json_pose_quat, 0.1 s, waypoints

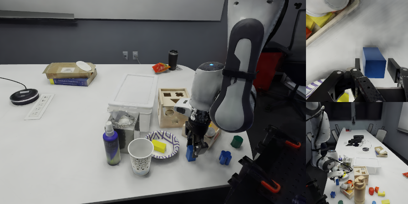R 389 63 50, -1 1 -100, -86 51 1, 49. Camera 166 518 592, 58 -59 -56, -70 -71 3
{"arm": {"position": [0.389, 0.063, 0.050], "rotation": [0.001, 0.495, -0.869, -0.004], "gripper": 0.049}}

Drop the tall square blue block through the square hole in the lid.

{"arm": {"rotation": [0.001, 0.494, -0.870, -0.004], "gripper": 0.000}}
